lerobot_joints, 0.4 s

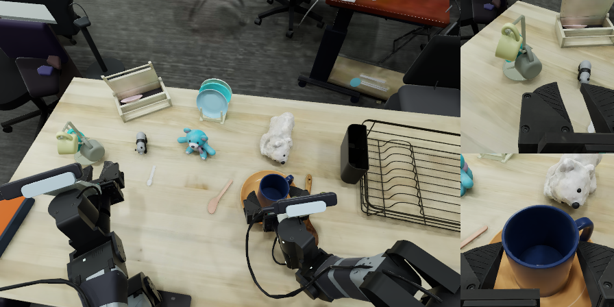R joints 49 97 18 57 29 11, 318 -22 67, 90 30 -33, 32 -95 -1, 92. L joints 38 38 18 4 10 2, 268 414 187, 85 45 -27, 47 -88 0, 29. Camera 11 49 758, 51 8 -86, 15 -99 0
{"right_j1.pos": 48.9, "right_j2.pos": 97.2, "right_j3.pos": 17.7, "right_j4.pos": 57.5, "right_j5.pos": 28.6, "right_j6.pos": 10.8, "right_grip.pos": 99, "left_j1.pos": 37.9, "left_j2.pos": 38.5, "left_j3.pos": 18.3, "left_j4.pos": 4.3, "left_j5.pos": 9.8, "left_j6.pos": 2.1, "left_grip.pos": 31}

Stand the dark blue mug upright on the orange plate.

{"right_j1.pos": 49.0, "right_j2.pos": 96.8, "right_j3.pos": 16.7, "right_j4.pos": 55.4, "right_j5.pos": 28.6, "right_j6.pos": 11.2, "right_grip.pos": 100, "left_j1.pos": 37.9, "left_j2.pos": 38.5, "left_j3.pos": 18.3, "left_j4.pos": 4.3, "left_j5.pos": 9.8, "left_j6.pos": 2.1, "left_grip.pos": 32}
